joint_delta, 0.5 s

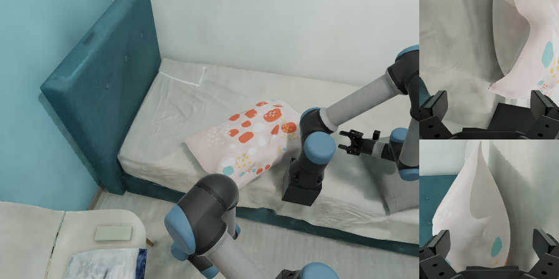R joints -355 -55 127 -92 -63 -80, -173 -511 545, 87 -38 -30, -28 12 -95, 85. L joints -206 -31 126 -204 -157 -21, 369 -38 508, -29 -88 -37, -12 -35 93, 85. Camera 275 479 1679, 14 -59 -80, -97 -23 0

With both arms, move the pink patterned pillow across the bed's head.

R517492525479516507501 L469520493417515422501
